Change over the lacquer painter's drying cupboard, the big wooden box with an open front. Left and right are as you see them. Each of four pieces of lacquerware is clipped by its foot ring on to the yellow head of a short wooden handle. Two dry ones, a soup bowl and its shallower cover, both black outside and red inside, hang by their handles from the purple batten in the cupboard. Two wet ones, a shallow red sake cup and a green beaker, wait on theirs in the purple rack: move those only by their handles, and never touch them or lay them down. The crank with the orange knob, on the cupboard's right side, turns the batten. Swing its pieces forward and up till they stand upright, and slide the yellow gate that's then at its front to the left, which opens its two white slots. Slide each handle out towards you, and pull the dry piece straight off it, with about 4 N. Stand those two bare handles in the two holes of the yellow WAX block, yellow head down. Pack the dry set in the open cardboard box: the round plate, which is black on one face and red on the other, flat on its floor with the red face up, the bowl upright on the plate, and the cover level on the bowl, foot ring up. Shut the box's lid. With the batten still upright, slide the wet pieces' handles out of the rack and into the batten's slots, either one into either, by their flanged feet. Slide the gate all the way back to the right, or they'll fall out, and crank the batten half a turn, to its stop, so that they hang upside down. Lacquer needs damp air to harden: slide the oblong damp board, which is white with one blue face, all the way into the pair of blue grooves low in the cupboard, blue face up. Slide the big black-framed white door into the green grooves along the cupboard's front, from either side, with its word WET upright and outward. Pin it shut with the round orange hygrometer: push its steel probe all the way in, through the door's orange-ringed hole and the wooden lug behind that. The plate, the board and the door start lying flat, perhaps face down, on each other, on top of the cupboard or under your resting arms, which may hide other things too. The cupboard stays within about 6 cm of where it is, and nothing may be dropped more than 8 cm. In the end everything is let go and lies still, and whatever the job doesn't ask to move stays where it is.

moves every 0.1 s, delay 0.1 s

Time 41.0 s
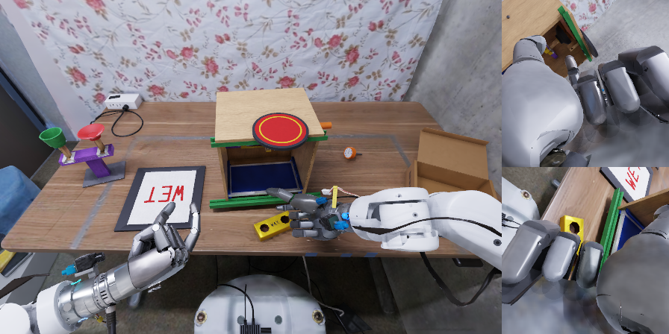C548 R513620329405527512471407479090e619578246 L464598315508466593595476482035e400564198

R507508483510490487500
R507510483510490487500
R509512483510490488500e511484497
R509513483510490488500e511483494
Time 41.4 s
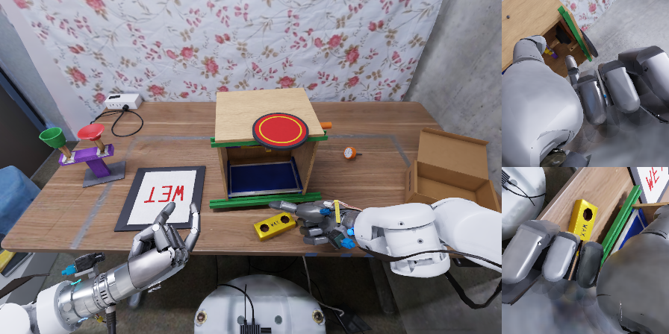C548 R517623325410544506458419460090e623573246 L464598315508466593595476482035e400564198

R509514483510490488500
R509515483510490489500
R510516484511490490460
R510517485511490490460e506488483
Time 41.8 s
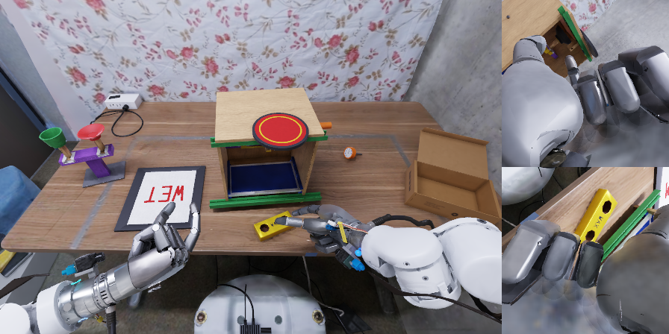C548 R522627321419558504452436440078e627566243 L464598315508466593595476482035e400564198

R510518484511491490477e504491482
R511518485511491491492
R511518487511491491500
R512519488512491491500e503492487
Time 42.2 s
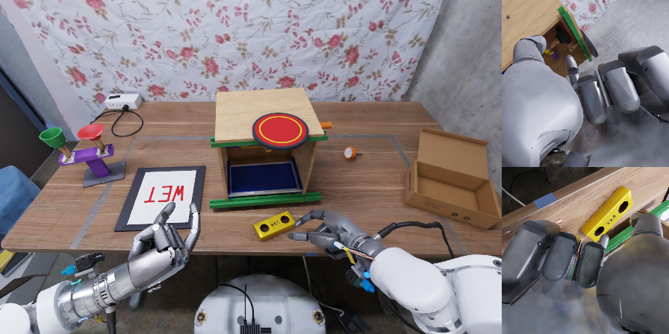C548 R526632318427568506454457423041e629561239 L464598315508466593595476482035e400564198

R511518489512492492500e501496485
R512518489512493492500
R511515492513492492500
R510514494513492492500
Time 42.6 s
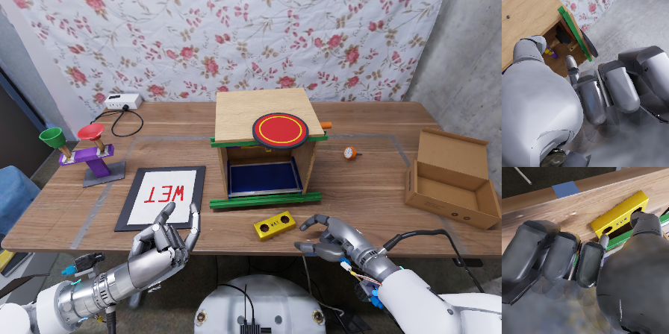C548 R530637316434574513460480411041e630559235 L464598315508466593595476482035e400564198

R509511496514493492500e496506485
R508509497515494493500e495509482
R508506499515495494500
R508504501515495493500
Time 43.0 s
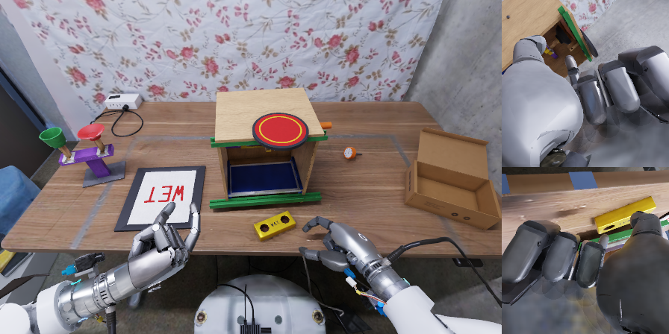C548 R532639316439576522468502405041e629560231 L464598315508466593595476482035e400564198

R504500502516495494500
R502496504517495494500e491513485
R500493506516496494500e490515483
R502491507516498494500
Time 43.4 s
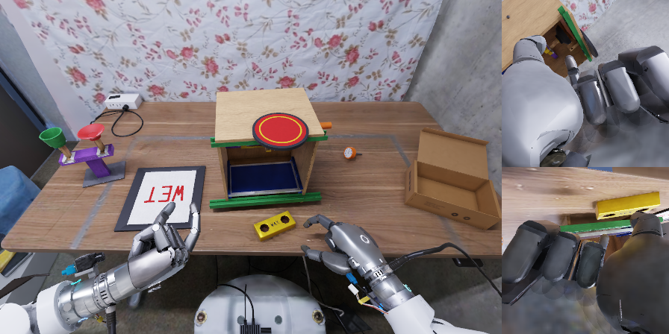C548 R533637317444573538478532408041e626565227 L464598315508466593595476482035e400564198

R500486508518498495500
R497484508518498495500
R494481509517499495500e488515489
R493477510518500495500e486516487
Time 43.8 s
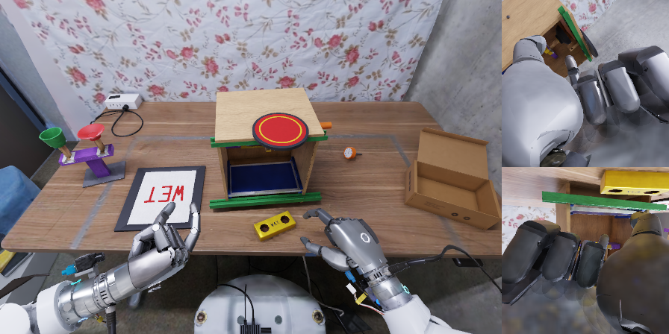C548 R532630320447565555484556419041e623570224 L464598315508466593595476482035e400564198

R494474510518502495500
R493472511518502495500
R490469511518502495500
R490467511518503495500e482517491
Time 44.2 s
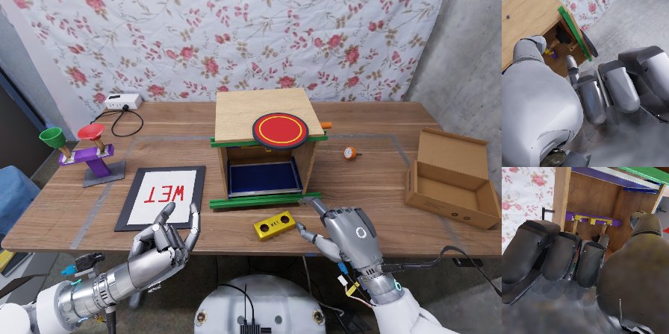C548 R528619324452552571489576437041e618576221 L464598315508466593595476482035e400564198

R489465509517505495500e479518488
R491466509517506495500
R490464509517506496500
R489463508517506496500
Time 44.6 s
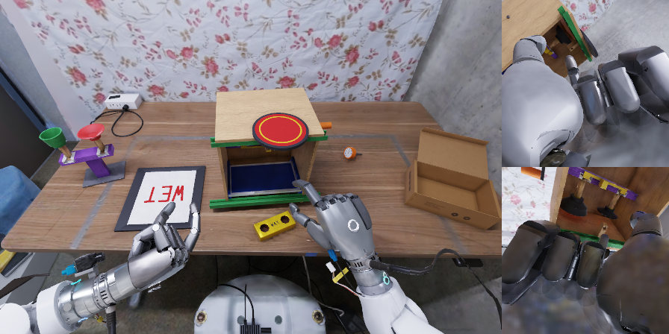C548 R524606326459537583492589456041e612582218 L464598315508466593595476482035e400564198

R489463506517508495500
R490464505517509495500e476517497
R492466504515509496500e476516497
R494469504514510496500
